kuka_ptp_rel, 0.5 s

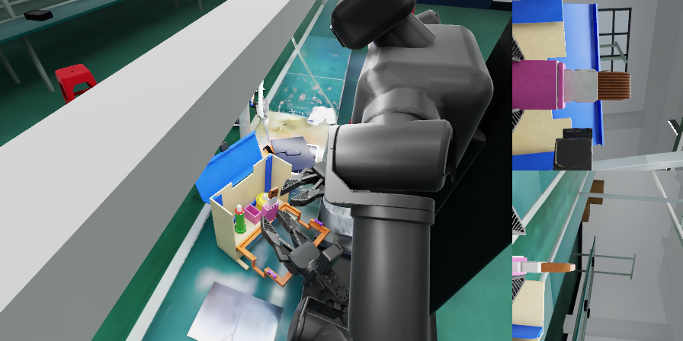R joints 29 -44 45 -119 4 -29 -3, 172 56 231, 50 86 7, 86 -50 8, 35. L joints 14 50 -63 -91 -16 -56 55, 199 102 176, 84 -50 22, -50 -86 -8, 40. Camera 47 545 788, 29 -67 -69, -92 -40 0

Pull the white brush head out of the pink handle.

R: PTP_REL {A1 -2.85, A2 3.42, A3 0.83, A4 -0.70, A5 -0.62, A6 4.35, A7 1.92}
R: GRIP(35.9)
L: GRIP(28.3)
